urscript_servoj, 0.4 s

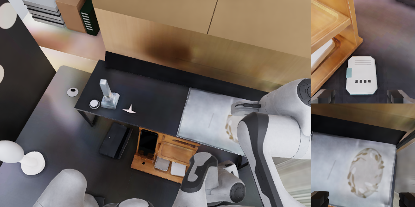R joints -1 -52 1 -152 0 114 45, 330 -313 433, 23 -1 -97, -2 -100 0, 78. L joints -115 46 41 -117 -4 147 -58, 217 -223 46, 42 19 -89, 41 -91 0, 57. Camera 8 6 1133, 43 2 -90, 8 -100 1
servoj([-0.0196, -0.9071, 0.0106, -2.6610, 0.0030, 1.9924, 0.7913]) # right
rq_move(1) # right
servoj([-2.0007, 0.8110, 0.7160, -2.0364, -0.0630, 2.5612, -1.0090]) # left
rq_move(68) # left

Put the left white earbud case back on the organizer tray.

rq_move(0) # right
servoj([-2.0083, 0.8223, 0.7281, -2.0400, -0.1115, 2.5650, -0.9695]) # left
rq_move(57) # left
